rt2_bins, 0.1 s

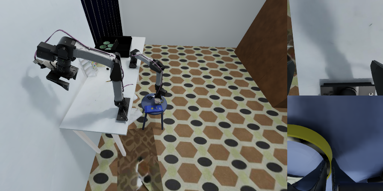R -291 -101 -374, 2 17 -99, 100 0 2, 5. L 274 352 330, 50 -1 -87, -2 -100 -1, 87. Camera -197 831 846, 5 -63 -78, -100 -7 0

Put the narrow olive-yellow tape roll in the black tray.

0 128 128 128 128 128 128 255 128 128 128 128 128 128 0
